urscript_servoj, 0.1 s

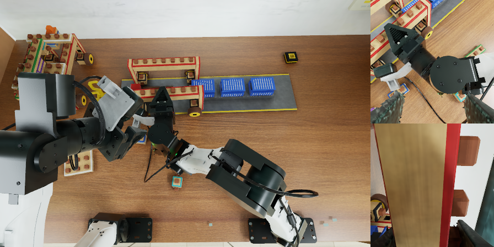R joints 56 127 66 59 53 -91, 404 115 157, 100 5 -2, 2 4 100, 43. L joints -5 67 90 -82 27 31, 230 154 336, 42 -49 -76, -70 -71 6, 53. Camera 60 36 785, 36 1 -93, 0 -100 -1
servoj([0.9751, 2.2096, 1.1532, 1.0337, 0.9288, -1.5831]) # right
rq_move(139) # right
servoj([-0.0894, 1.1745, 1.5703, -1.4241, 0.4727, 0.5479]) # left
rq_move(111) # left

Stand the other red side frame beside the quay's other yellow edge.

servoj([0.9824, 2.2402, 1.1653, 1.0457, 0.9540, -1.5610]) # right
rq_move(255) # right
servoj([-0.0894, 1.1745, 1.5692, -1.4241, 0.4753, 0.5487]) # left
rq_move(110) # left
